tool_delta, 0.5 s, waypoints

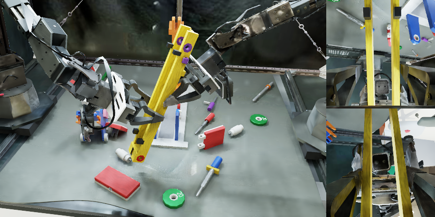R 1 372 600, -75 62 -24, 30 -1 -95, 48. L -19 404 589, 76 61 24, -30 -1 95, 62. Camera 587, 0 56 83, 100 0 0

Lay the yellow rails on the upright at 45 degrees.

R500500500500500499456 L499499501500499499445
